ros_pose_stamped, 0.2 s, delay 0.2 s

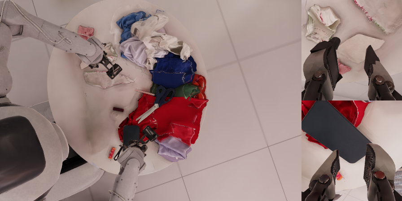R 352 -135 125, 15 17 -97, 41 -91 -10, 32. L 315 300 134, 0 0 -100, -90 -43 0, 29. Camera 440 -58 1575, 3 7 -100, 93 -36 0
right_pose: {position: {x: 0.3516, y: -0.1352, z: 0.1255}, orientation: {x: -0.973, y: -0.203, z: -0.090, w: 0.069}}
right_gripper: {position: 0.0317}
left_pose: {position: {x: 0.3149, y: 0.3000, z: 0.1336}, orientation: {x: 0.845, y: -0.535, z: 0.001, w: 0.002}}
left_gripper: {position: 0.0290}

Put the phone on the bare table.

right_pose: {position: {x: 0.3331, y: -0.1338, z: 0.1110}, orientation: {x: -0.927, y: -0.330, z: -0.131, w: 0.117}}
right_gripper: {position: 0.0599}
left_pose: {position: {x: 0.3150, y: 0.2999, z: 0.1336}, orientation: {x: 0.845, y: -0.535, z: 0.001, w: 0.002}}
left_gripper: {position: 0.0287}
